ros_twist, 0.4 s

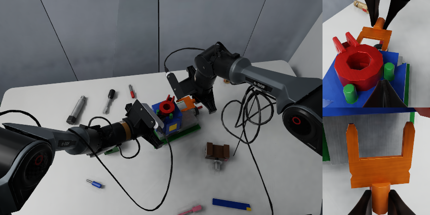R 428 -130 103, 19 -3 -98, 95 25 18, 15. L 358 0 120, 44 -79 -42, -88 -48 0, 0. Camera 10 48 710, 55 -8 -83, -14 -99 0

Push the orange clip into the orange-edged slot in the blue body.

right_twist: {linear: {x: 0.000, y: 0.000, z: 0.000}, angular: {x: 0.00, y: 0.00, z: 0.00}}
right_gripper: {position: 0.000}
left_twist: {linear: {x: -0.005, y: 0.009, z: -0.026}, angular: {x: 0.07, y: 0.04, z: 0.00}}
left_gripper: {position: 0.000}
